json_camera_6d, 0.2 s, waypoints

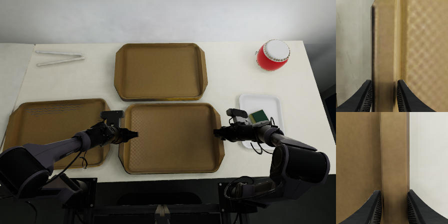R 221 93 920, -44 12 89, 90 15 42, 25. L -191 97 904, 7 11 99, 100 -5 -7, 27. Camera 942, 2 -36 -93
{"right": {"position": [0.221, 0.093, 0.920], "rotation": [0.081, -0.982, 0.169, 0.896, 0.146, 0.419], "gripper": 0.025}, "left": {"position": [-0.191, 0.097, 0.904], "rotation": [-0.047, -0.992, 0.117, 0.996, -0.055, -0.067], "gripper": 0.027}}

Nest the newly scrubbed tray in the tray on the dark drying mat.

{"right": {"position": [0.223, 0.086, 0.915], "rotation": [0.071, -0.987, 0.141, 0.901, 0.125, 0.415], "gripper": 0.000}, "left": {"position": [-0.192, 0.094, 0.898], "rotation": [-0.054, -0.992, 0.117, 0.997, -0.061, -0.055], "gripper": 0.000}}
